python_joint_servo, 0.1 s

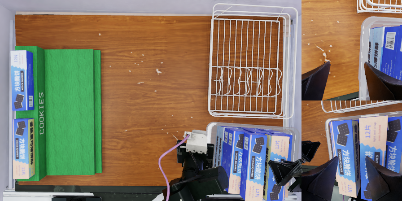R joints -29 80 95 -78 -29 -12, 268 -371 298, 59 21 -78, -9 -94 -32, 50. L joints -64 128 124 -56 -24 -57, 281 -154 167, 58 -24 -78, -6 -97 25, 60. Camera 452 8 971, -2 0 -100, 2 -100 0
right.servo_j([-0.511, 1.394, 1.652, -1.353, -0.499, -0.203])
right.gripper.move(0.050)
left.servo_j([-1.111, 2.236, 2.163, -0.969, -0.422, -0.999])
left.gripper.move(0.060)

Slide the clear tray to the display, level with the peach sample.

right.servo_j([-0.583, 1.441, 1.741, -1.466, -0.558, -0.331])
left.servo_j([-1.136, 2.331, 2.329, -1.079, -0.400, -1.045])
